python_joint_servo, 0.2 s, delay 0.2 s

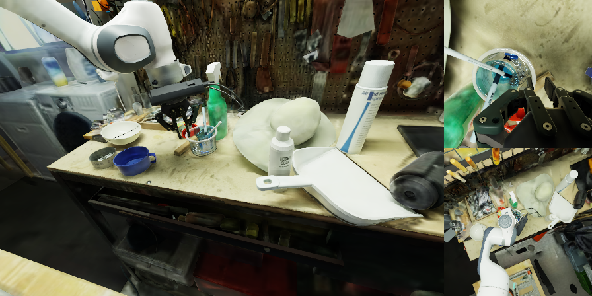R joints -15 14 -13 -119 2 137 -68, 528 -285 79, 3 -5 -100, -61 79 -6, 26. Camera 63 -571 365, 79 27 -55, 27 -96 -8
arm.servo_j([-0.254, 0.252, -0.235, -2.074, 0.035, 2.386, -1.183])
arm.gripper.move(0.026)

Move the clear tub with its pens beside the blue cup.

arm.servo_j([-0.258, 0.291, -0.235, -2.082, 0.050, 2.443, -1.197])
arm.gripper.move(0.000)
